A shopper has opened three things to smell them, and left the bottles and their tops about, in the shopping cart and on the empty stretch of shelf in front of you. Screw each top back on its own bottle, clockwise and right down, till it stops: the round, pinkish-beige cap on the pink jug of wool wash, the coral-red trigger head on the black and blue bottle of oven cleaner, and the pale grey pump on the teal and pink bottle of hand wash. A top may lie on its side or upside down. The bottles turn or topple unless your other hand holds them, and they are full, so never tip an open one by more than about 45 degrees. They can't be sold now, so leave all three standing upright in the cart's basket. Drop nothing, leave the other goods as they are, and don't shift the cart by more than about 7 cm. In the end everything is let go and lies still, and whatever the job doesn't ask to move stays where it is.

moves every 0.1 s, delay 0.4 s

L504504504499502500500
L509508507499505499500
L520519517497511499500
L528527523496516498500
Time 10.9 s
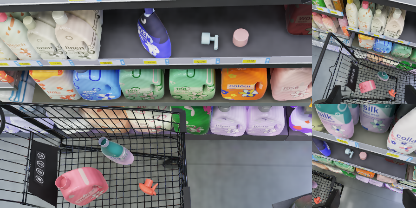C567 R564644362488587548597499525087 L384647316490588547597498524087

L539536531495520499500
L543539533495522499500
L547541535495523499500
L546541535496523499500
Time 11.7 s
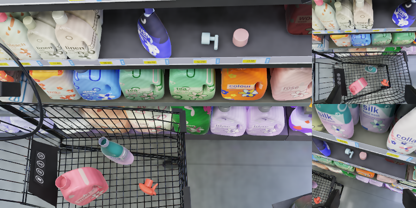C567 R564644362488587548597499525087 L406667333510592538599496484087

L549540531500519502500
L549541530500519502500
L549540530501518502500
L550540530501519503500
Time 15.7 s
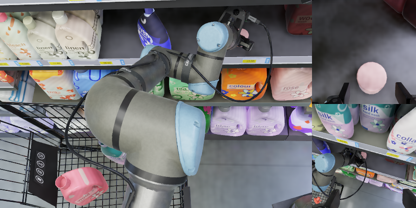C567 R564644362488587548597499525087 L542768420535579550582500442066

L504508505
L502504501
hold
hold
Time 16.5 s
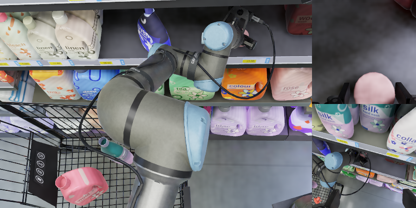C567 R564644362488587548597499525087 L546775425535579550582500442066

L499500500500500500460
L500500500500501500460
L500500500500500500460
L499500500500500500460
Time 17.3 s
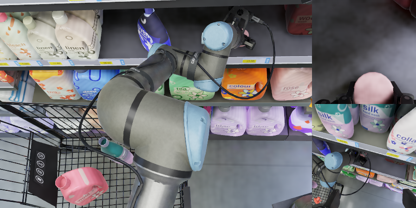C567 R564644362488587548597499525087 L545775425535579550582500442050

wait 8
R495505500499498500500 L499497499
R491511500497496499500 L498494498
R478525500493490499500 L495487494
R470535500490487498500 L493481492
R460547499488482498500 L489472486
R456550498488481498500 L486467482
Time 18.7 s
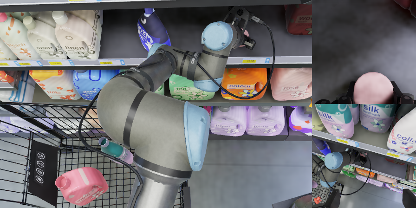C567 R563645362487587547596499527087 L545774424535579550581500442050

R453554497488480500500 L476469476494492495490
R453554496488480500500 L468474474488485491490
R454555495488480501500 L458483471479475486490
R453554494488480501500 L453487470476470484490
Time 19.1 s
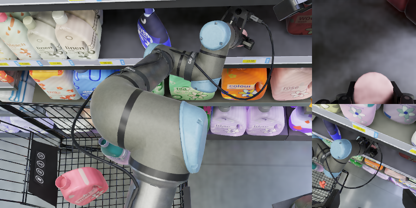C567 R548662362481594529588503548087 L541765418535580549582499442050

R453554494489481503500 L447494468472464483490
R453554493490481503500 L444497466470462484490
R454554493491482504500 L441503465469459486490
R453553492491482504500 L439506465468458488490
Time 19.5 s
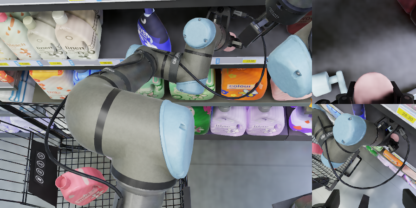C567 R533680360475596512575511565087 L528759409535584541592477467050

R454552492491484505500 L438511467469457490490
R455551491492485505500 L437513469469457491490
R456551491492487506500 L437516470470456493490
R455550490493488506500 L437517471469456494490
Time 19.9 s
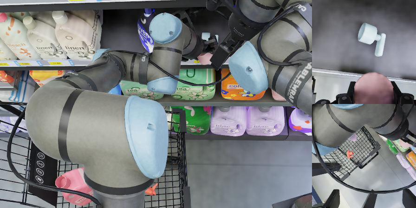C567 R514701358470595492555525580087 L505761395535591522584460535050

R455550490493489506500 L438519471470456497490
R455549490494489505500 L438519471470457498490
R455549490495489505500 L438519471471457500490
R453548490496490505500 L438519471471457500490
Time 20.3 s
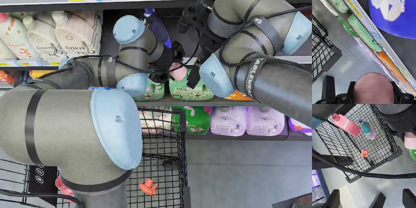C567 R499717355466592479541535584087 L485766385535593507552474581050

R452549489496490506500 L439520471471457502490
R452550489496490506500 L438521470471458504490
R452550488497490507500 L438521470471458505490
R452550487498490507500 L438521469472459506490
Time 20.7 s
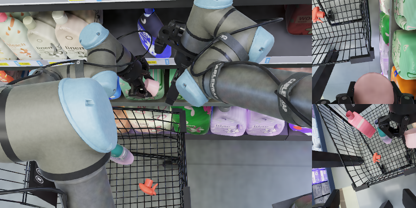C567 R483735351463587468527543586087 L462773375537593491500509600050

R451550487499490507500 L439520469472460507490
R451550487500490507500 L440520468472461508490
R451551486501490508500 L440519469473462509490
R451551485501490509500 L440519469473462509490
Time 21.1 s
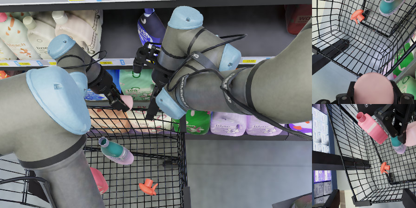C567 R466753347461583460513548587087 L440780364540589478450541576050

R451551485502490510500 L441519469474464510490
R452550485502491510500 L442519469474465510490
R453551484504491511500 L444519470476467511490
R453551484504491512500 L445519470476468511490
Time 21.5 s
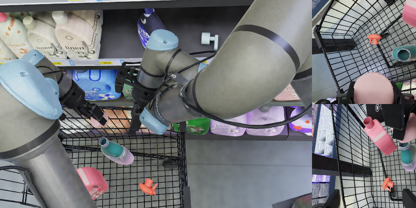C567 R446774341458579455495547588087 L415788352544583467417552519050

R453551483505490513500 L448520471477470511490
R453551483506490513500 L450521472478472511490
R453551482507490514500 L454522474480474510490
R453552482508491514500 L458523475482476510490
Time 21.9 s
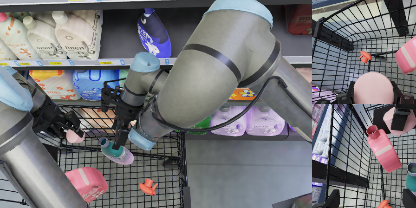C567 R430790337453575454480542588087 L397794342548579462412541474050

R454552481509491515500 L468527480486482508490
R454552480510491516500 L477530485489486506490
R461545483510493515500 L490529492495493503490
R466539485509494513500 L497527497498497501490
